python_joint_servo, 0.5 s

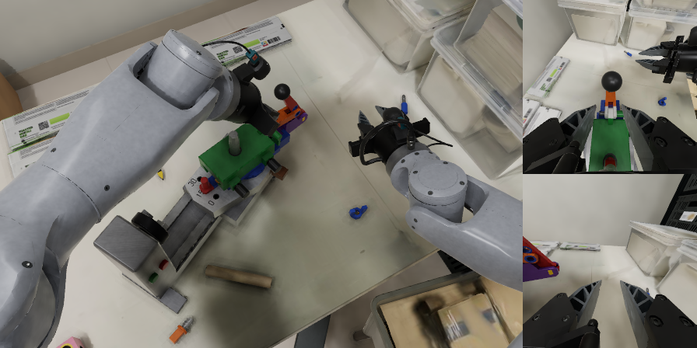R joints -114 -39 86 -112 50 11 -33, 452 -385 118, 89 -25 -38, -21 -97 14, 29. L joints 3 -88 11 -58 -72 39 -26, 507 -188 177, 15 -57 -81, -96 -26 0, 40. Camera 117 23 809, 41 -21 -89, -47 -89 0
right.servo_j([-1.994, -0.686, 1.506, -1.954, 0.865, 0.194, -0.579])
right.gripper.move(0.029)
left.servo_j([0.060, -1.531, 0.188, -1.004, -1.260, 0.687, -0.455])
left.gripper.move(0.040)

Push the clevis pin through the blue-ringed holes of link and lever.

right.servo_j([-1.900, -0.767, 1.567, -1.860, 1.042, 0.315, -0.683])
right.gripper.move(0.030)
left.servo_j([0.071, -1.574, 0.213, -0.954, -1.261, 0.661, -0.457])
